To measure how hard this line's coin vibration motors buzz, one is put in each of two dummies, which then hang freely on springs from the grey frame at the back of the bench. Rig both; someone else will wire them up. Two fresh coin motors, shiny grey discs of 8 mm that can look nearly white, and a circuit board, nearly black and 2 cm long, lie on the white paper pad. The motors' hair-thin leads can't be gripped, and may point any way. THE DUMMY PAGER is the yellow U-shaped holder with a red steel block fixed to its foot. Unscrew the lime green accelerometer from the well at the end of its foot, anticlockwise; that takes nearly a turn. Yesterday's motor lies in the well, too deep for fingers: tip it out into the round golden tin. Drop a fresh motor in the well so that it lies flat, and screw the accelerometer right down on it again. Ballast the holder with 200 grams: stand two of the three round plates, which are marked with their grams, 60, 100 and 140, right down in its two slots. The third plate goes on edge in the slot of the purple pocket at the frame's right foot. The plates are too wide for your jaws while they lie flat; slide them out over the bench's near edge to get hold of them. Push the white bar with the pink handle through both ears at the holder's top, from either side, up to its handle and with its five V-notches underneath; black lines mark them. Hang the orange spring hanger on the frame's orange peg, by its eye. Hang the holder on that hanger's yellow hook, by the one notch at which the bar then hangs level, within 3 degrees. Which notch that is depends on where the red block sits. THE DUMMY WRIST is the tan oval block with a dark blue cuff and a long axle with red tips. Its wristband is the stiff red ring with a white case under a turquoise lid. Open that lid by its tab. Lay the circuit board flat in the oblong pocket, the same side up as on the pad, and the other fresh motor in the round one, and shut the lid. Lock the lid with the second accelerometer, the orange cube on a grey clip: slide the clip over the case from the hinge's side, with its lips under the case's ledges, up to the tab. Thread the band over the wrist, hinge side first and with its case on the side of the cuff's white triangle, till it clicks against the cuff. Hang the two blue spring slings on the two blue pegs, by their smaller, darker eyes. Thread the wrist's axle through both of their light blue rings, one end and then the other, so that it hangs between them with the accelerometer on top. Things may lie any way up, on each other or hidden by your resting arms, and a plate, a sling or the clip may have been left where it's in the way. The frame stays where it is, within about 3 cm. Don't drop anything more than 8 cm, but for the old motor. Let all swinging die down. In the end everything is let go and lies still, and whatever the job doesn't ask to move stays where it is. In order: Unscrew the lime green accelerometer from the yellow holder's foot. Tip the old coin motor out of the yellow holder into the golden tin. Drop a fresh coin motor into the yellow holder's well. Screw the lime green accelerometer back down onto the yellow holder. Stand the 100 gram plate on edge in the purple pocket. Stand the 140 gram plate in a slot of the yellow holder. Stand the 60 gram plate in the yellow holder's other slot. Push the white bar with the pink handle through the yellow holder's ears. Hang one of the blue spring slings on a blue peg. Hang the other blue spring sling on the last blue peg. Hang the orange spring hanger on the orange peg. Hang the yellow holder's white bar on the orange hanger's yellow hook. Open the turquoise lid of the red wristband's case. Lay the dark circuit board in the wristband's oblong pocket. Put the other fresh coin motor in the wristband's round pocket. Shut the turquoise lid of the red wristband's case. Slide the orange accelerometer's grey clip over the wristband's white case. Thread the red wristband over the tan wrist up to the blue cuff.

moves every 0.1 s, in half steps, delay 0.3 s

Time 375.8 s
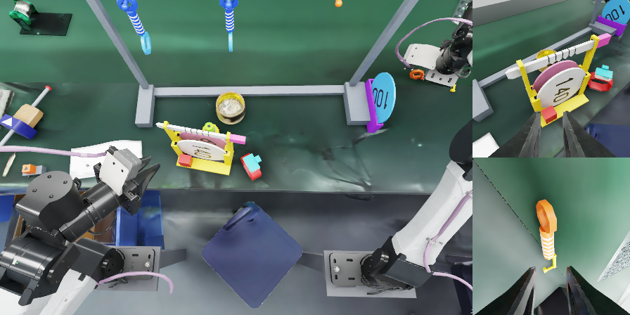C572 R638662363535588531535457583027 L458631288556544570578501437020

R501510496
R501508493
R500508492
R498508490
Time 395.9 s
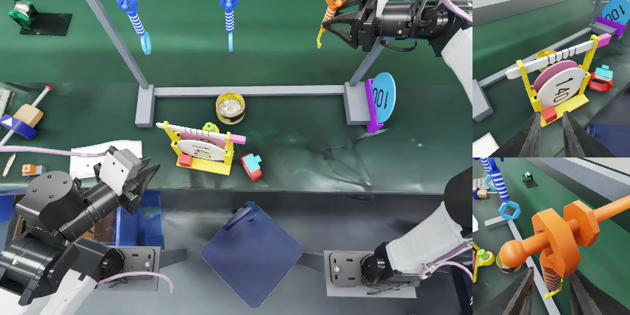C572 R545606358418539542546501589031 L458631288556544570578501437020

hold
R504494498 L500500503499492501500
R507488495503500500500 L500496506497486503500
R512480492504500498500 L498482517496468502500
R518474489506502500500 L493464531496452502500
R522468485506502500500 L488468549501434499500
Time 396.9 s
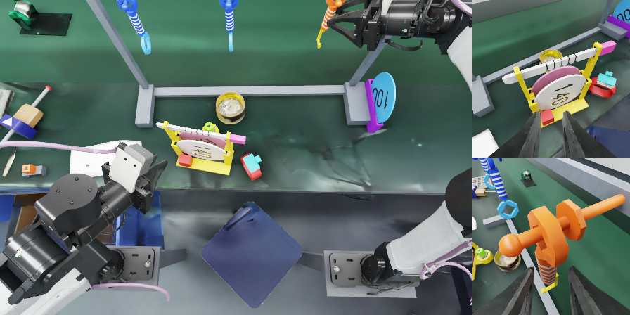C572 R548606358419540543547500588031 L462629290545549575585501448020

R521450468509496502500 L478534539518460486500
R514452470509496502500 L489508542518474486500
R510456471509496502500 L498494544515482487500
R503462473506496503500 L500488538512488490500
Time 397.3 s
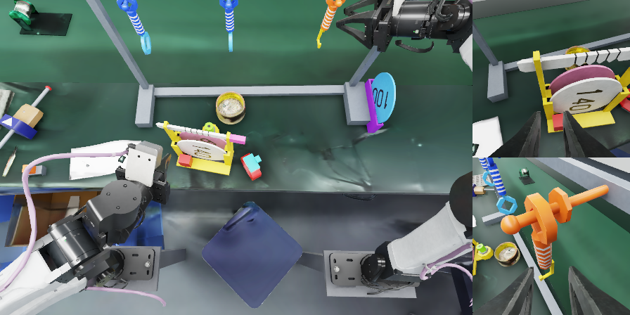C572 R552605357420541544548500588031 L460639296523546586596504472020

R499464477506496503500 L500490533510492492500
R499464480509496502500 L499492518508496494500
R498466482509496502500 L499492510507498495500
R498468482507498504500 L499496504
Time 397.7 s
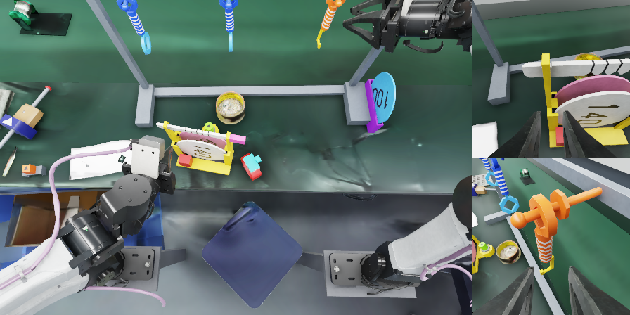C572 R554603355420541544548500588031 L460641301518542589598502480020

R499468483506498503500
R498472485506498503500 L496502502
R498484490 L496504502
R498498496 L497504500
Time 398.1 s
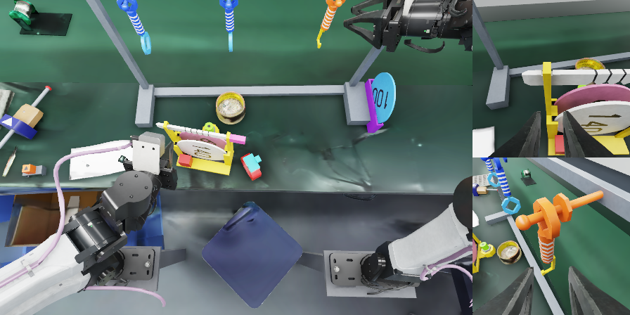C572 R554602355419540544547498588031 L460640303517540590598500481020

R500506500
R501508501
R501508501
R501508501
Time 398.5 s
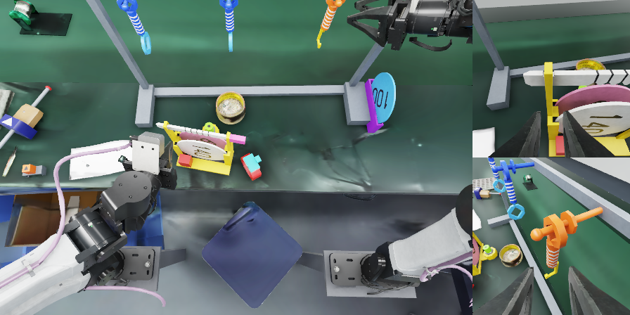C572 R554598353419538544546496589031 L460640303517539590598500481020

R500506500
R500506500
R500506503
R500504503
R500504503
R499504501 L499504507
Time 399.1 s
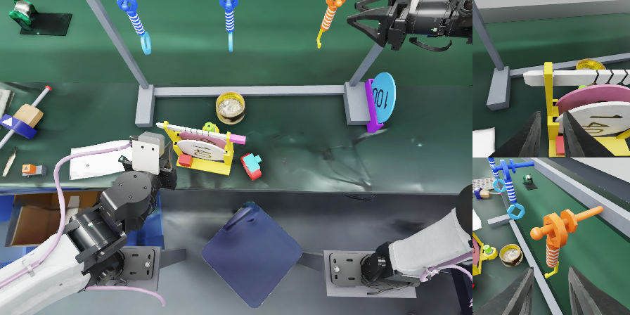C572 R554598353419538544546497589031 L460640303517539590598500481020

R500504503 L499504513
R500504503 L501504517
R500504503 L504502520
R500504503 L508500518
L508496518
L511492518
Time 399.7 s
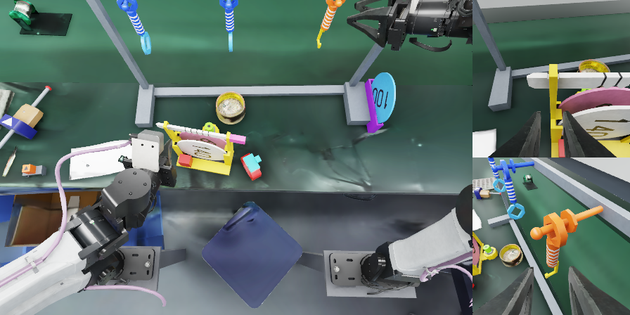C572 R554598353419538544546497589031 L459641305516540590598501482020

L511490518
L511492518
L509490517
L511488518
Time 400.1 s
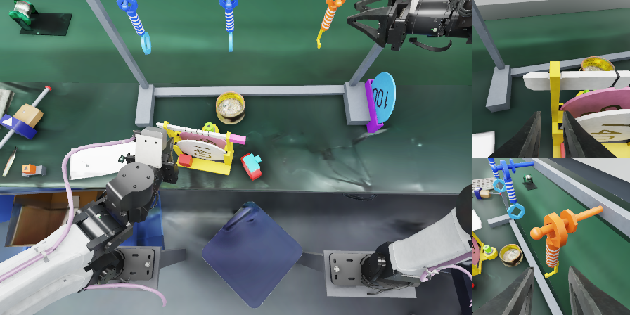C572 R554598353419538544546497589031 L459644307515541590598502482020

L511488518
L512488519
L512486519506500497500
L512484519506500497500
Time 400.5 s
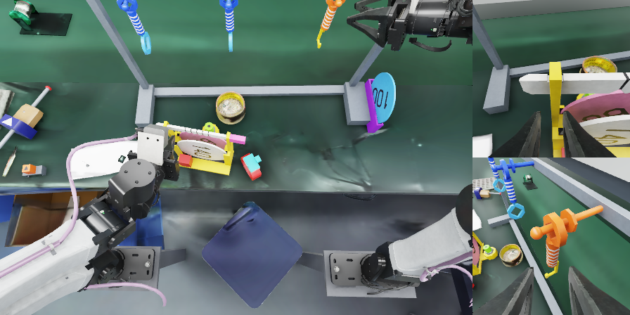C572 R554599353419538544546497589031 L460645309515542590598502482020

L512482522507500495500
L511478524505500494500
L511476524505500494500
L511474518505502494500
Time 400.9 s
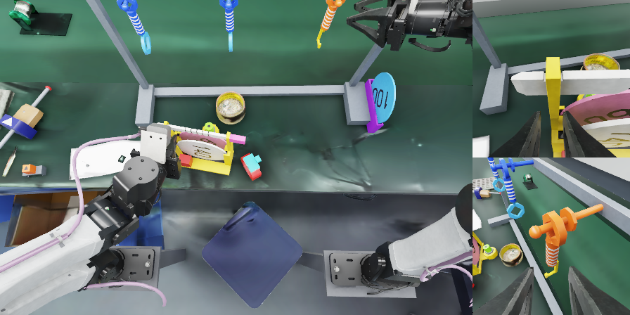C572 R554599353419538544546497589031 L460647310515543589598503482020

L512476514505502494500
L509478511505502494500
L509480511504502496500
L509480511504502496500
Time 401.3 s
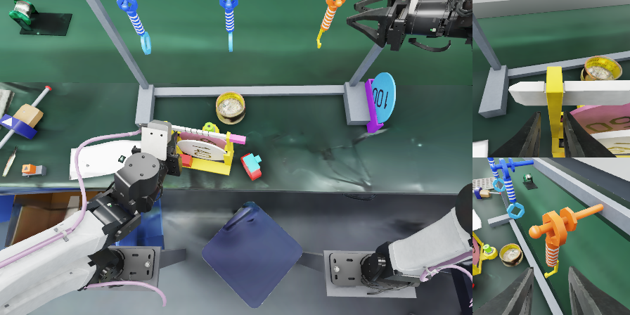C572 R554599353419538544546497589031 L460647312515542589598503483020

L509482508
L506490505
hold
hold
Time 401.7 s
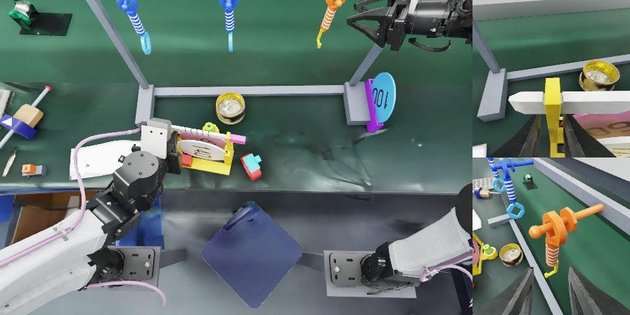C572 R554599353419538544546497589031 L461645313516541590598501482020

hold
L500500500500500500480
L500500500500500500480
L500500500500500500493
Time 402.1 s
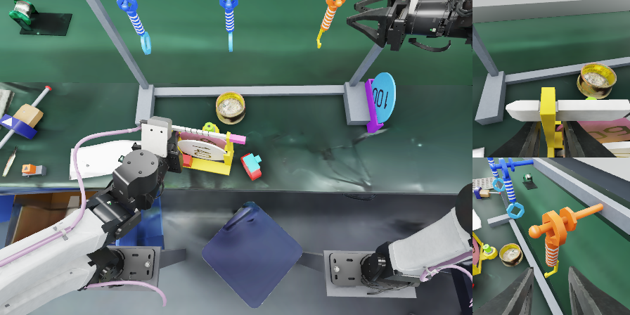C572 R554599353419538544546497588031 L462644313517540590598501482020

L501500499500500500493
L501500499500500500493
hold
hold
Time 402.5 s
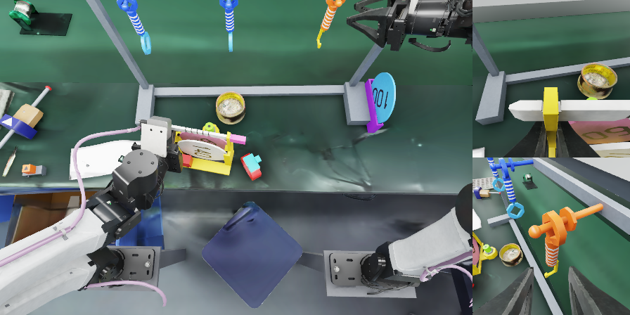C572 R554599353419538544547497588031 L461644313516540590598501482007

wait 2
L499494501
L497488500
L497480500
L499474499
L501468499
L501464501
L501458501506500497493
L502454504507500495493
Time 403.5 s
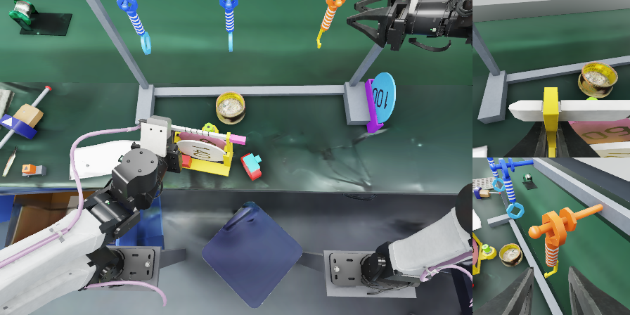C572 R554599353419538544547497588031 L461644313516542589598502482007

L503448506508500494493
L505444507510498492493
L506438508509498490493
L506434508511498488493
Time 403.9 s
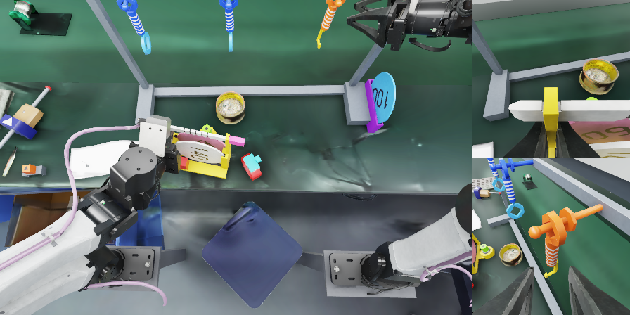C572 R554599353419538544547497588031 L460643312515544588598504481007

L506428511514498488493
L508424512516498485493
L509418514518498484493
L511412515519498482493
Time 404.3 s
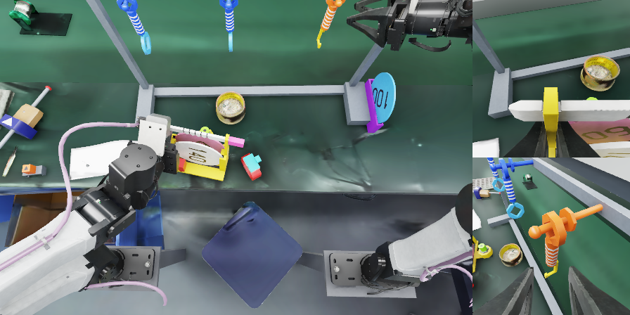C572 R554599353419538544547497588031 L460642311514548587598507481007

L512410516520498481493
L514410518522498479493
L512410519524496476493
L514412521524496476493
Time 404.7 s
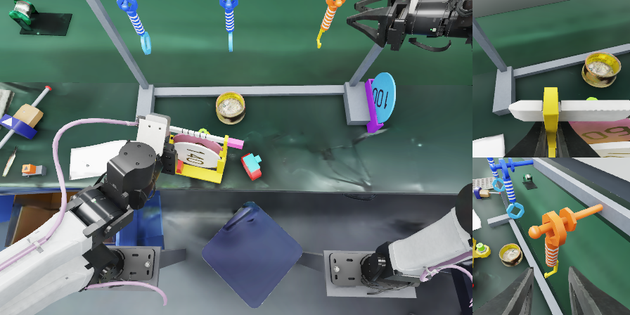C572 R554599353419538544547497588031 L459641310513550585598509480007

L515412522526496475493
L515412522526496475493
L515414522526496475493
L514414523526496475493
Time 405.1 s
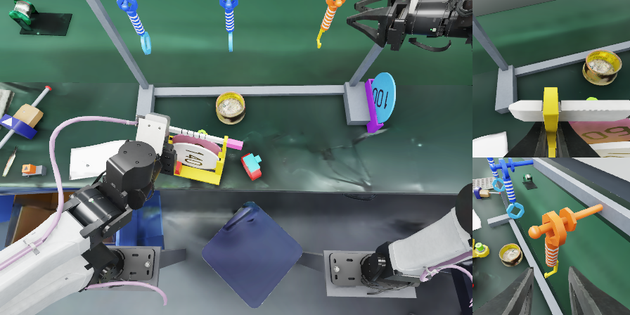C572 R554599353419538544547497588031 L459640310512552585597510480007

L514416523526496475493
L512430519523496478493
L511450515518498481493
L508468512512498487493
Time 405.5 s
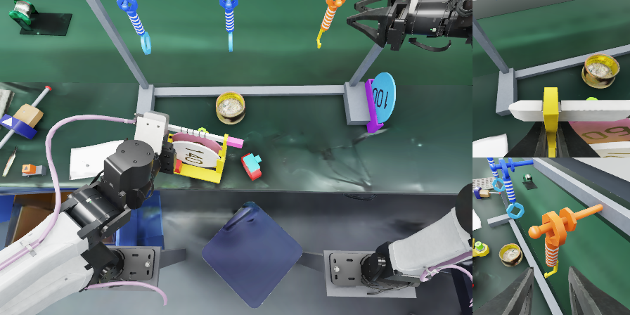C572 R554599353419538544547497588031 L459637310513549586598509480007

L505480510508498491493
L506486505507500495493
L504490504506500497493
L500494503
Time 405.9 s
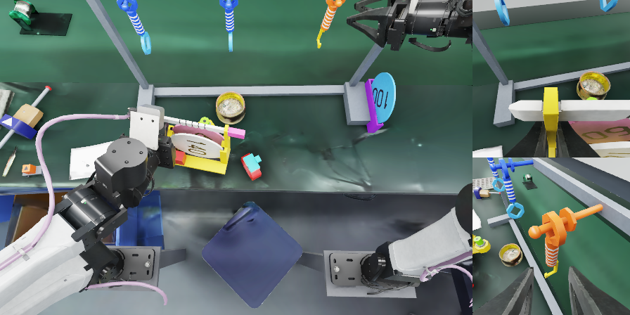C572 R554599353419538544547497588031 L461631312515543589598503482007

hold
hold
L500504500
L499506499
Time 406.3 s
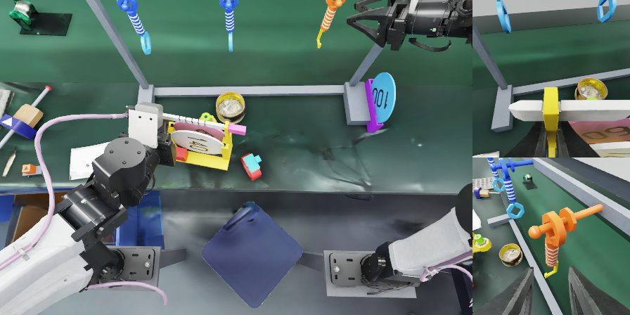C572 R554599353419538544547497588031 L461629313516540590598501482007

L499506499
L499504499
L500504500
L500504500
L500504500
R505496494 L501496499
R511492491500502500500 L503486500
R527480479500506500500 L510466504499498501493
R542470468500510500500 L515446508
R557454452500514500500 L526436510497496500493
R560440438503514500500 L530442511497494500493
R546448441501510501500 L523466507493494502493
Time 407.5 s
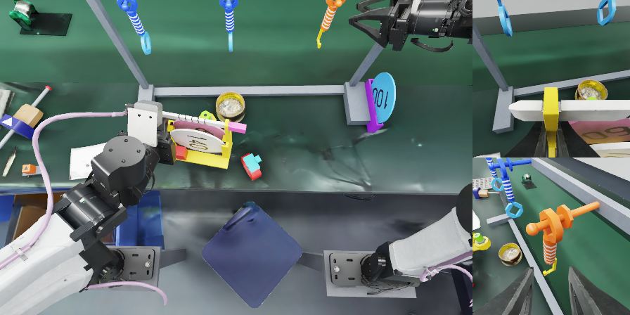C572 R556599353420539545548498588031 L462627313515539591598502482007

R543456441499510501500 L530480509490492505493
R543462441496508502500 L539484514489492506493
R543462441497508503500 L558484523490490505493
R537454445500506503500 L566482528493490502493
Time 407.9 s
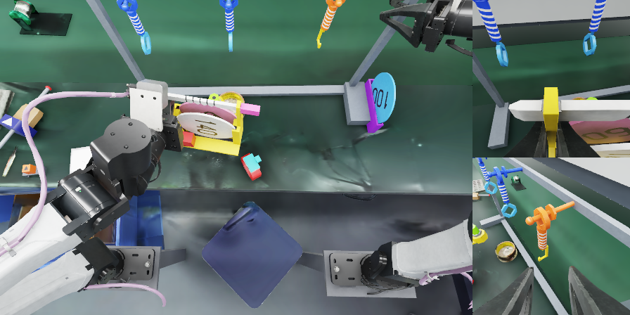C572 R566591348424538553556496583031 L468615316516536592599500483007

R519458450 L566488531496488499493
R507464460503500503500 L564498531496488499493
R497476468 L564508531496488502493
R493482472 L564514531496488502493
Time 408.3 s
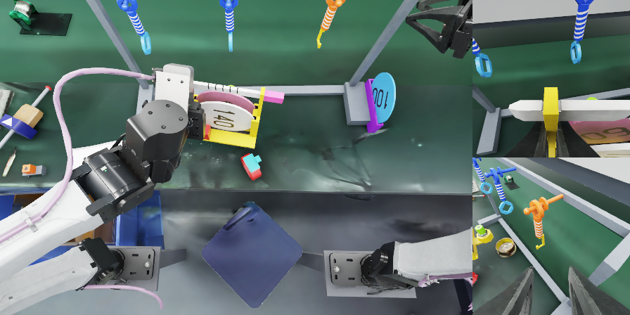C572 R575588343428540557562497579031 L479611321514539591599502484007

R492484476 L566516531497488500493
R492484479 L566518531497488500493
R492484479 L564518531500486500493
R492484479 L564520531500486500493
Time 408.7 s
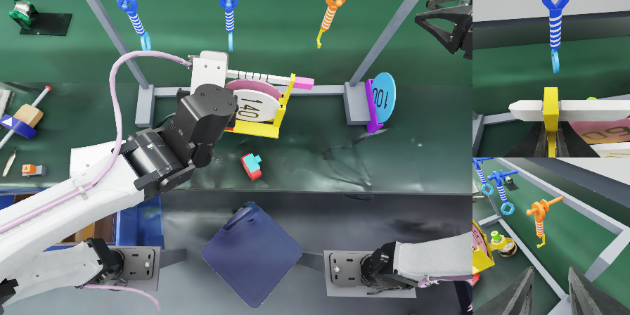C572 R576586341429540558562497578031 L492613327511540591599502487007

R495486482 L561522531500486500493
R495494487 L561524531500486500493
R498502496 L559524530500486500493
R500508500 L558528529500486503493
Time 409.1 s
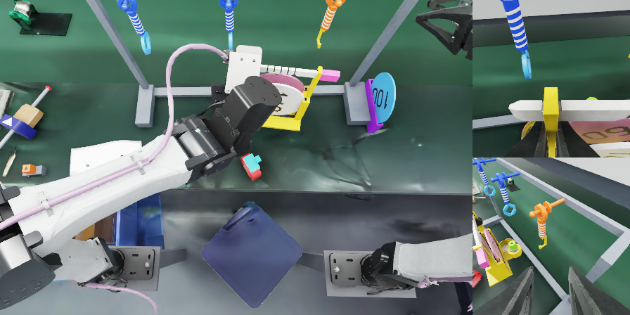C572 R576584339428539558562497578031 L505617333509540591599502489007

R501508501 L556530527499486504493
R500508503 L555534526497486506493
R500506503 L528526514496488507493
R502504504 L520524510496488507493
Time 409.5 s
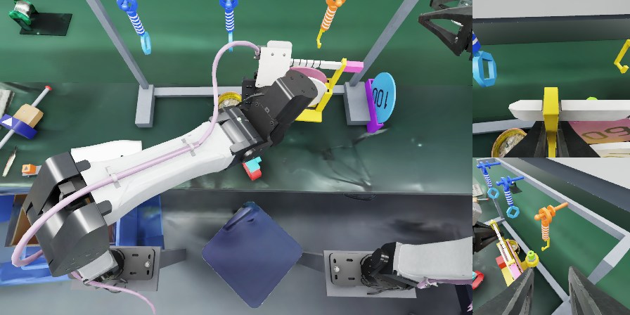C572 R575583338428538558561496579031 L519621339508539592600499492007

R502502504 L515520508496486510493
R502502504 L520516513498486509493
R502502504 L510514507499488507493
R502502504 L497514506496488510493
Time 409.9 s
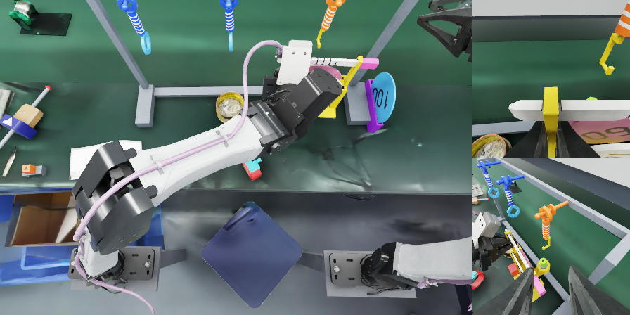C572 R575583338428538558561497579031 L528626343506540592600499494007

R502502504 L489510509495488512493
L488506516496488510493
L484506515498490509493
L481508509498490509493
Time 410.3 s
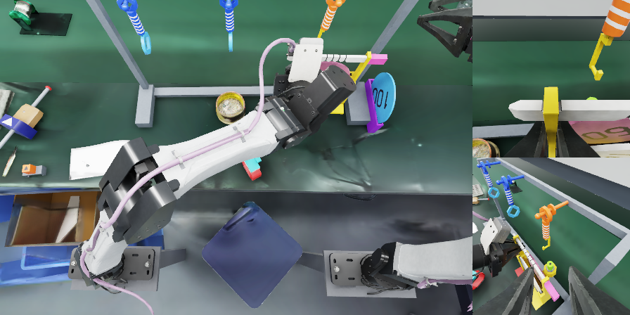C572 R575583338428538558561497579031 L533627346505539592600498496007

L479508511498490511493
L478508515498490511493
L477506519498490511493
L472504515498492511493
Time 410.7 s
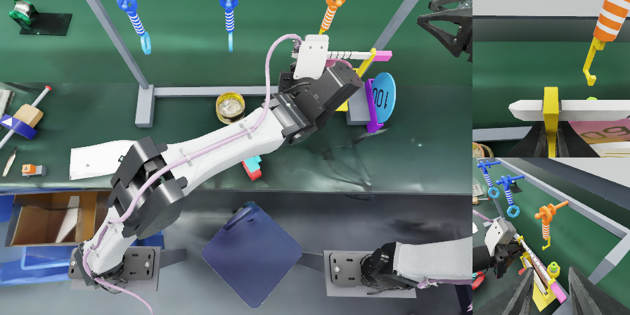C572 R575584338428538558561497579031 L536627347504539592600498496007

L472502510498492511493
L475502504496492513493
L477504501496494510493
L479502500496494510493
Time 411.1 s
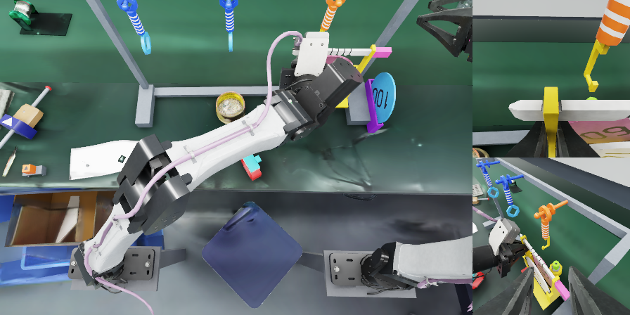C572 R575584338428538558561497579031 L536628350503539592600497497007

L479504500496494510493
L480504498496494510493
L482500499499494507493
L486498501499496504493
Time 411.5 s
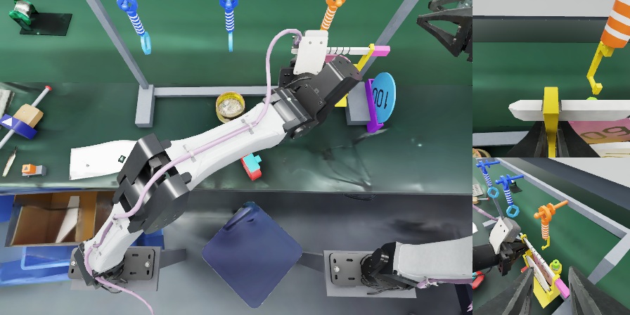C572 R575584338428538558561497579031 L535628350503539592600499498007

L490496502
L496494502
L500494500
L501492499
